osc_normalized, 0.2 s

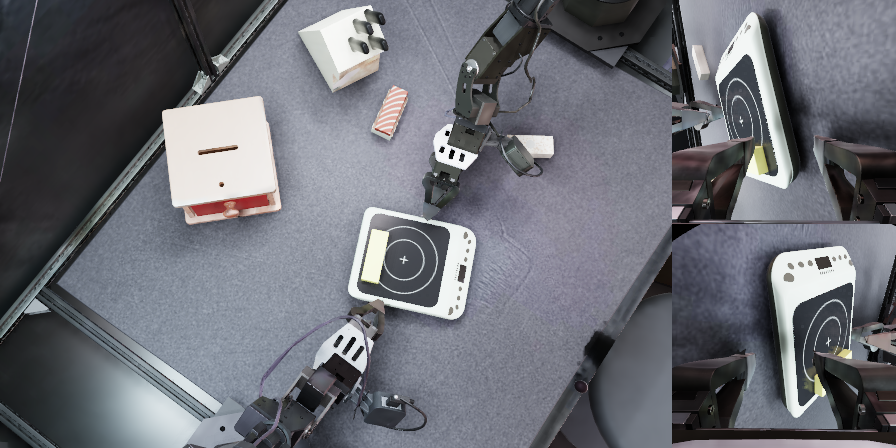R 15 -15 42, -21 71 -67, -19 65 74, 48. L -9 172 39, -1 -81 -58, 1 58 -81, 47. Camera -50 319 1172, 14 -19 -97, -81 -59 0

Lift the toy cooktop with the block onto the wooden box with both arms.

[-0.001, 0.000, 0.003, 0.000, 0.000, 0.000, -0.74, 0.000, 0.004, -0.003, 0.000, 0.003, 0.005, -0.72]
